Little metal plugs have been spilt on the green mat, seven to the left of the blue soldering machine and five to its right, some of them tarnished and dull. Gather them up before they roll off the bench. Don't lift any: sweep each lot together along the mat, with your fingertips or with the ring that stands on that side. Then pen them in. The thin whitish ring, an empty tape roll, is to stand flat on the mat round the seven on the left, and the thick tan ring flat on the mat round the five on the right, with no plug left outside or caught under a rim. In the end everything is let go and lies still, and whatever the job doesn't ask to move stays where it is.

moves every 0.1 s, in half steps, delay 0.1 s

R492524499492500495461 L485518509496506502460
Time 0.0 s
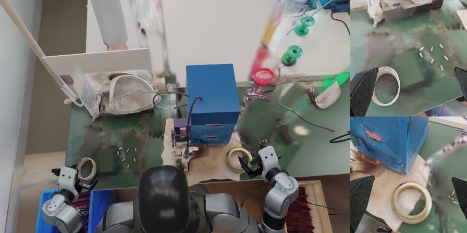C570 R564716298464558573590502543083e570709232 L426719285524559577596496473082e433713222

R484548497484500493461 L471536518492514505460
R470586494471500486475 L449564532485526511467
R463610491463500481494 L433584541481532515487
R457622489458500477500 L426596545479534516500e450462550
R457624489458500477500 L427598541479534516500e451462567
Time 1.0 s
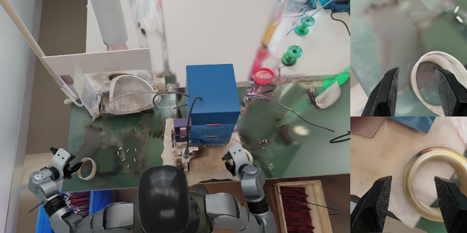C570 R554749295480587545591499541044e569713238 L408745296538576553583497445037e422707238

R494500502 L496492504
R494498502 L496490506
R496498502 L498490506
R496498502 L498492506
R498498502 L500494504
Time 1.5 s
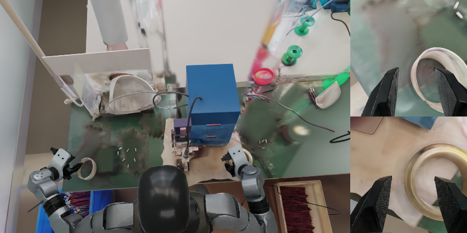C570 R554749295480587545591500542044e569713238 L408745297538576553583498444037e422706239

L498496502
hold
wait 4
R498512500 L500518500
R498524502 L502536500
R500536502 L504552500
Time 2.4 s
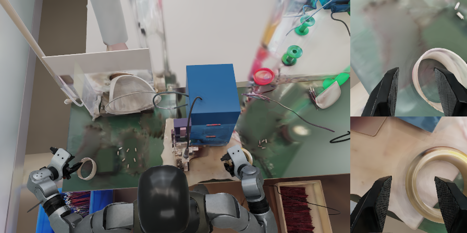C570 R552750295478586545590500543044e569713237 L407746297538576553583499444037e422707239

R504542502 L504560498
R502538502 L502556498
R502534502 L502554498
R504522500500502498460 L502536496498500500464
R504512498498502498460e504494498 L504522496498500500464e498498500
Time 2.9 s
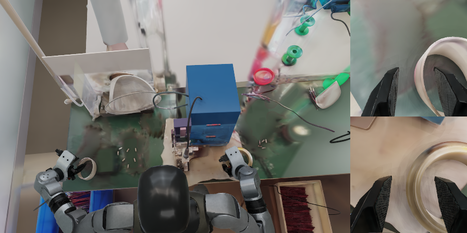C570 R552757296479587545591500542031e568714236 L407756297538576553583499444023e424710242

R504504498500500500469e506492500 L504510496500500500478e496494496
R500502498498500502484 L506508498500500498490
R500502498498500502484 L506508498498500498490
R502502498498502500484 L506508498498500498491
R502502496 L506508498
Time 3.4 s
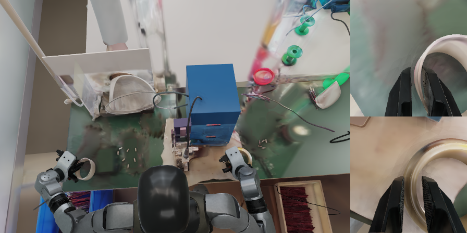C570 R553757296480587546591499542017e568713235 L407756297537576553582500443010e423710241

L506508498
L506508498
L506508498
L506508498
L506508498
L506508498
L506508498
R510486503 L524490504498500496491
R519472507500504498490 L539472509496504494491
R549464512502510496490 L580464526495510492491
R569458519506512496490 L603462542497514492491
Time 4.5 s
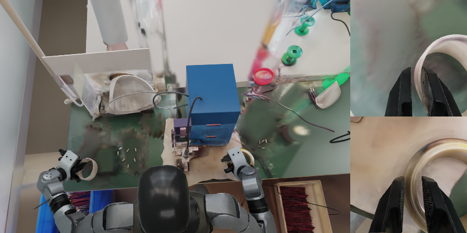C570 R556755295482588544592500539017e569712236 L412753298539577550581497441010e423710241

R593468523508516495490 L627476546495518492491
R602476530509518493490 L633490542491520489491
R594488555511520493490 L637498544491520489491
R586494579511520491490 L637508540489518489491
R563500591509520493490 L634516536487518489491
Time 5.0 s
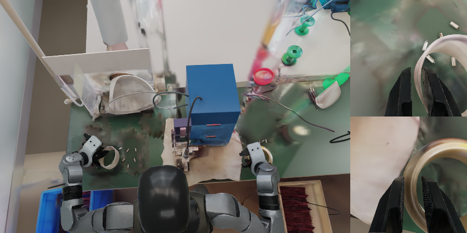C570 R575752303490587549597497525017e573709240 L439749310550576542572491431010e425711247

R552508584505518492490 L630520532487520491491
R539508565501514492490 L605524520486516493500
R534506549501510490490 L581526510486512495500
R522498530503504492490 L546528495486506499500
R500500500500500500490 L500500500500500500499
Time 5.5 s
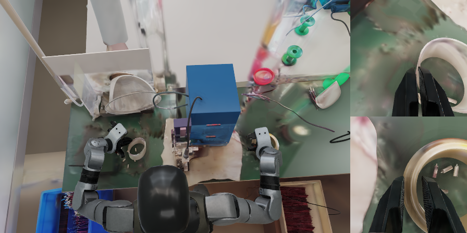C570 R581755314497587549599496515017e573710252 L457749317556575536565487425002e428715258

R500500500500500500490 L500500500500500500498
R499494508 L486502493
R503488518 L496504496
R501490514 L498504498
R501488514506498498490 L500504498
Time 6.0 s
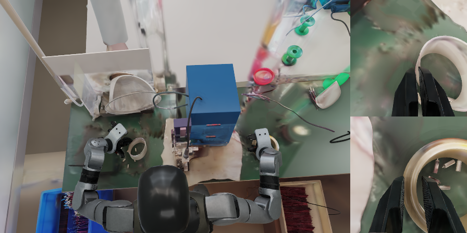C570 R581757313496588547599497514017e573711252 L457749317557574535564486424003e428715258

R501488514506498498490 L500504498
R501488514506498496490 L500504498
R503488514506498496490 L500502496
R503490510 L500504496
R502494506 L500504496
R502496504
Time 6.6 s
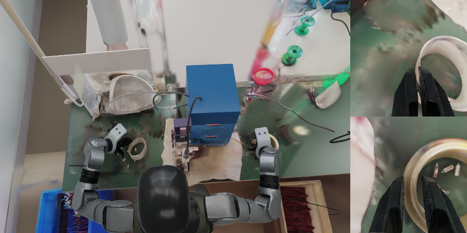C570 R580756314496587548599496515017e573711253 L457749317557574535564486424003e428715258

R502496502
hold
hold
hold
hold
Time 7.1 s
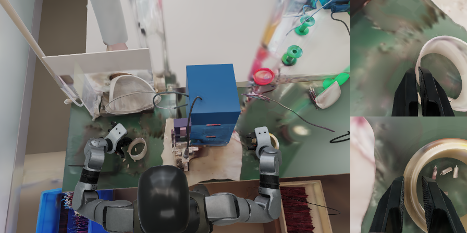C570 R581755315497587549599495515017e573711253 L457749317557574535564487424002e428715257

L506492498504500504534
L512480499507500511534
L520474501513502515525
L525470508519504517506
L517478509517502511500
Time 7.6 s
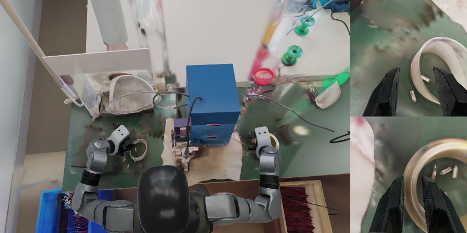C570 R581755315497587549599495515017e573711253 L459748316551577537566493425036e428715257

L511482511512502505500
L505486510508502501500
L503488512508502501500
L503486512508502501500
L503486512508502501500
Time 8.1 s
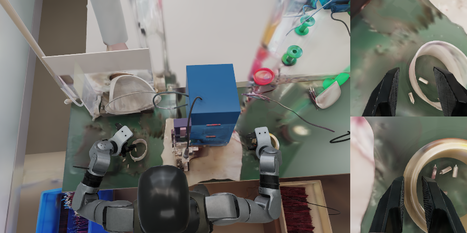C570 R581755314497587549599495515017e573711253 L460747316549578539566496425036e428715257

L505488510506502500500
L504492506
L502496504
hold
hold
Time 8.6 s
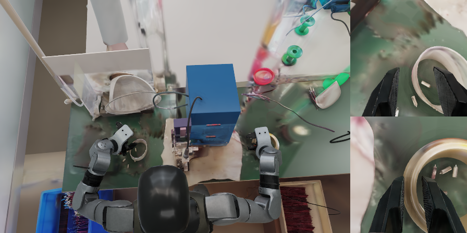C570 R581755314497587549599495515017e573711253 L461745317550577541565498424036e429715257

hold
L500524500
L498550498
L498566496
L498568494
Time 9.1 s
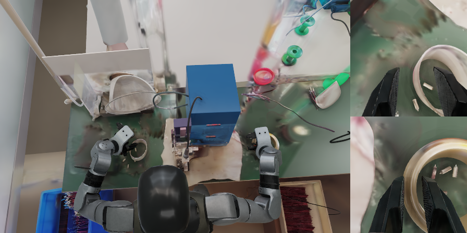C570 R581755314497587549599495515017e573711253 L461753317550576541565498424036e430717256

L500544496500502500464
L500524496498502500464
L500510496498502500478
L500508494496500500489
L500508494498500500489
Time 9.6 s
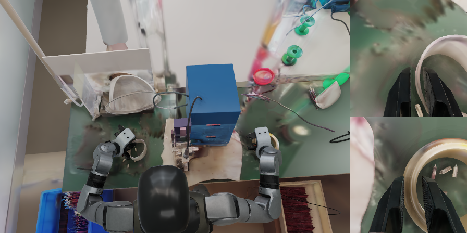C570 R581755314497587549599495515017e573711253 L461756317550576542565499424012e431719255

L500508494498500502489
L500508494
L498508494
L498508494
L498508494
L498508494
L498508494
L498506494
L498508494
L499492492493500491490
L499478488487500483490
L499476486482500475490
L501474492484500471490
L502484496490500479490
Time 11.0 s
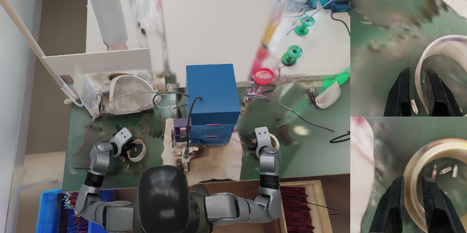C570 R581755314497587549599495515017e573711253 L460754315558573535564485425011e430718255

L502488498495502490490
L502490500
L502492500
L502494500
L504494500
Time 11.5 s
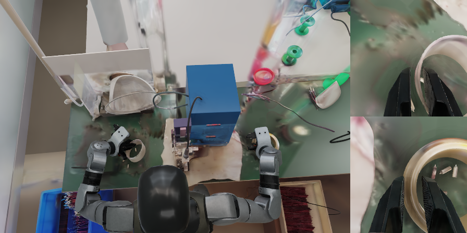C570 R581755314497587549599495515017e573711253 L460753315560572534564482425011e430717256

L504494500
hold
hold
hold
hold
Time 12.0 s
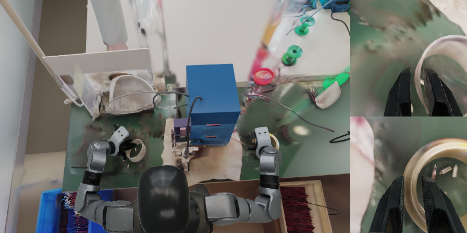C570 R581755314497587549599495515017e573711253 L460752315561572534563482424011e430717256

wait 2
R503498508502500498490 L502508500501500510490
R507494515504500496490 L504516500505500518490
R511498519504500496490 L504522500503500518490
R509506519504498494490 L500522502501500510490
R505514510 L498520500
R502518506 L496516502
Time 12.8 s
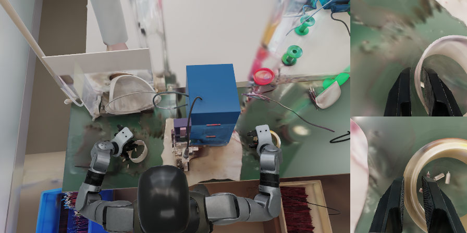C570 R583755317500586551599491515017e573711254 L462755315557575533563486424011e430718256

R498518502 L498512502
R496518502 L498510500
R496510502 L498508498
R496508502 L498506500
R496504502 L498508500
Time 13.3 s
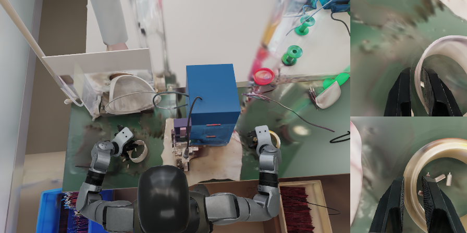C570 R583757317500586552598491515017e573711254 L462756315557575534563487424011e430718256

R496504502 L498508498
R496504502 L496506498
R496504502 L498504498
R496502502 L498504498
R496502500 L498504498
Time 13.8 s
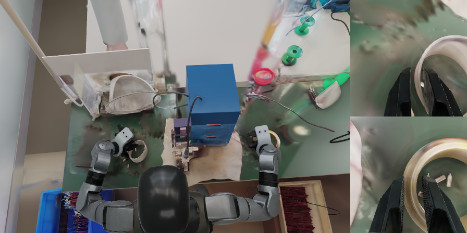C570 R583758318500586552598491515017e573711254 L462756315556575534563487423011e431718256

L498504498
L498504498
L498504498
L498504498
L498504498
R506500502 L498504494
R512496505 L501502490496498500490
R522496506 L501502482
R530496506 L500502474494500498490
R535496509 L502502470
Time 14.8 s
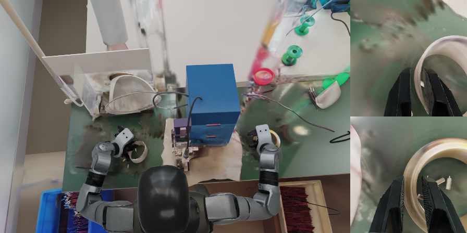C570 R584758319498586551599493516017e573711256 L462756314555576535564488424011e430718255

R535496509 L502502468
R533496509 L503502466
R534496507 L505502466
R532496506 L504502468
R532496506 L504502468
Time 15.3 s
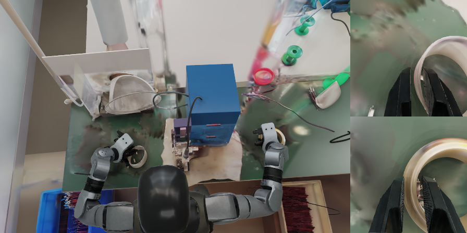C570 R589758320498586552599493515017e574709258 L462756309555576535564489424011e430718250

R520498501 L505502466
R508498497 L507502466
R500498496 L507502466
R500498496 L507502466
R500498496498502504490 L507502466
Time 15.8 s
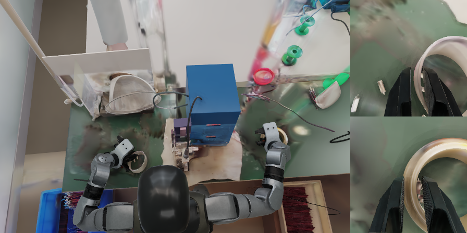C570 R591758320499586552598491516017e574708259 L462756304555576535564489424011e429718245

R498498496497502510490 L507502466
R500498496495504512490 L507502466
R502500496495502512490 L509502467
R504500498498502506490 L508502469
R504498498 L508502473
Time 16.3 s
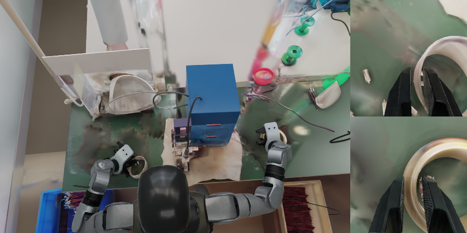C570 R590758320494587550599498515017e574708260 L462756298555576535564489424011e429718240

R504498498 L508502477
L505502482
L505500492502500502490
R504498498 L502496500508500507490
R504498498 L502482500506502506490
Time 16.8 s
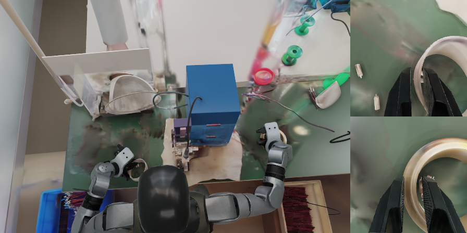C570 R590758320494587550599498515017e574708260 L463756296554576536565490424011e429717238

L502468502
L502466500
L504470498
L482478493
L459480491502502496490
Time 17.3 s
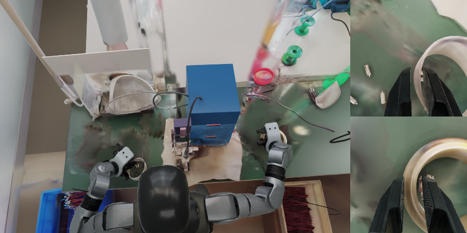C570 R590758320494587550599498515017e574707260 L461751297551577537565493424011e428715237

L427486489
L407488487504504496490
L410490491506504496490
L424488494506504496490
L456490499506504498490
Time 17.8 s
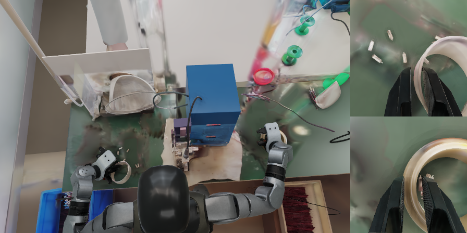C570 R590758320494587549599498514017e574707260 L443750293553576538564493424011e426711232

L478492498
L496494500
L498496500
L500496500
L500496500
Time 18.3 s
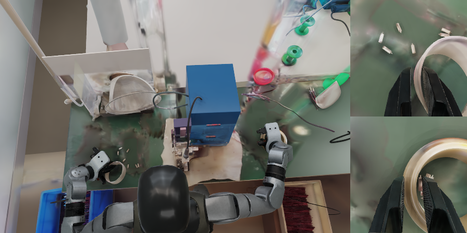C570 R590758320494587549599498514017e574707260 L442750293553576538563494423011e426710231

L500496500
hold
hold
hold
hold
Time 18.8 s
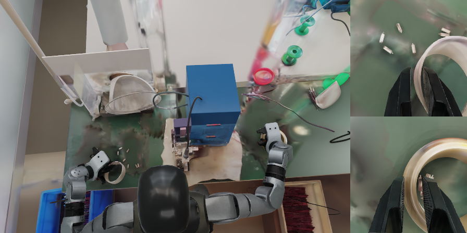C570 R590758320494587550599498514017e574707260 L442749293553576538563494423011e425710233

R500500502500500500516 L504502522
R500500502500500500516 L509504547498500500490
R500478502500500500514 L513510567494500500490
R498460498 L513518569490498499490
R512434495498500502540 L513522571490498501490
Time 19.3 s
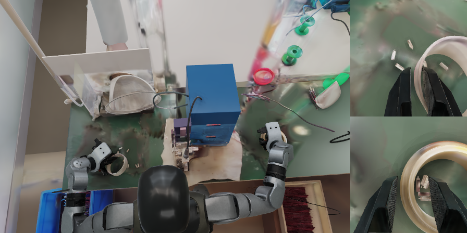C570 R592754320496587550599496514032e575705260 L444748305556574538562494421011e425711242

R523424490498500504540 L511524569490498503490
R535438487500500504537 L508534551492498503490
R535462485500502504517 L504544530492498503490
R521484490500502504507 L499540512
R510494495 L499526510
